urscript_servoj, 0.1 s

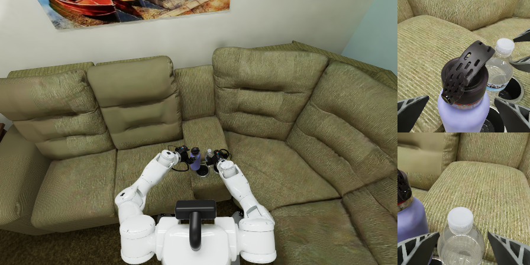R joints -69 -72 56 -69 23 22 3, 571 -75 192, 74 36 -57, 44 -90 0, 57. L joints 50 -62 -31 -60 -40 19 -21, 573 58 202, 50 -57 -65, -73 -68 4, 73. Camera -103 -27 1456, 56 3 -83, 1 -100 -3
servoj([-1.2071, -1.2641, 0.9855, -1.2085, 0.4047, 0.3862, 0.0465]) # right
rq_move(73) # right
servoj([0.8660, -1.0783, -0.5380, -1.0478, -0.6921, 0.3396, -0.3637]) # left
rq_move(23) # left

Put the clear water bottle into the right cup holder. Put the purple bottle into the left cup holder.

servoj([-1.1342, -1.3179, 0.9689, -1.0879, 0.3915, 0.3493, 0.0609]) # right
rq_move(76) # right
servoj([0.8250, -1.1622, -0.5238, -0.9355, -0.6782, 0.3127, -0.3817]) # left
rq_move(27) # left
